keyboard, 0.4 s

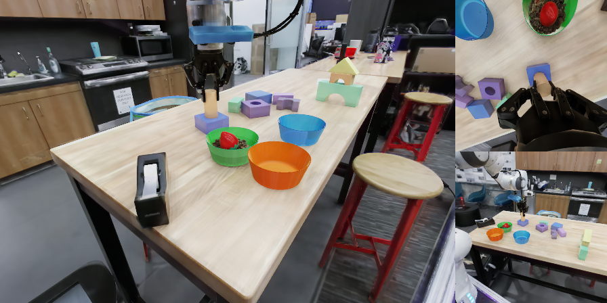R -51 170 617, 0 100 0, -93 0 -37, 36. Camera 266, -1 49 87, 100 1 0

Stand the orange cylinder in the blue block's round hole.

> f4 x36
